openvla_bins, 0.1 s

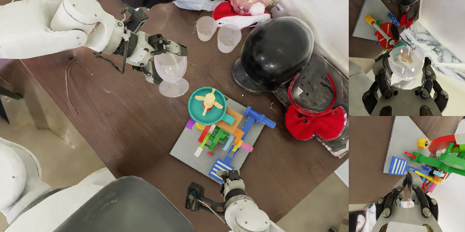R 140 156 1138, -12 -43 90, 7 -90 -42, 0. L -3 -121 967, 81 30 50, 58 -55 -61, 78. Camera 1264, 0 -17 -98

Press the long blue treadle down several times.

128 128 128 128 128 128 0 130 130 122 112 130 127 159
